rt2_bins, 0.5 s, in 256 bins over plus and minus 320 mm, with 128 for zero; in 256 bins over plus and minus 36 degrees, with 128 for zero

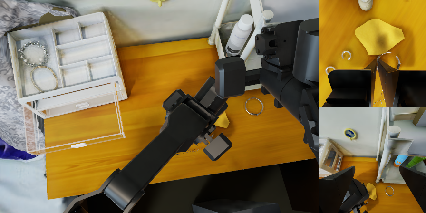R 351 -225 287, 76 2 -65, 1 -100 -2, 86. L 299 -150 14, 17 -29 -94, -86 -51 0, 2. Camera 146 -14 754, 29 -5 -96, -19 -98 0

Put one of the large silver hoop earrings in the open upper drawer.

0 128 128 128 128 128 128 0 128 128 135 128 128 128 255
